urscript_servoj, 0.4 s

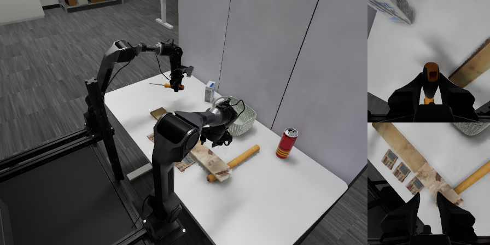R joints 13 93 -62 22 59 -44, 292 -165 141, 3 35 -94, 72 -66 -22, 37. L joints -4 119 -99 0 68 53, 440 272 107, 6 -1 -100, -80 -60 -4, 34. Camera -171 -643 840, 43 61 -67, 82 -58 1
servoj([0.2283, 1.6158, -1.0890, 0.3756, 1.0281, -0.7614]) # right
rq_move(161) # right
servoj([-0.0667, 2.0798, -1.7198, -0.0072, 1.1915, 0.9187]) # left
rq_move(169) # left

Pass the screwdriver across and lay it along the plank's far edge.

servoj([0.3297, 1.6917, -1.1491, 0.4992, 0.9365, -0.9885]) # right
rq_move(162) # right
servoj([-0.1080, 2.0563, -1.6807, -0.0008, 1.1912, 0.6190]) # left
rq_move(218) # left
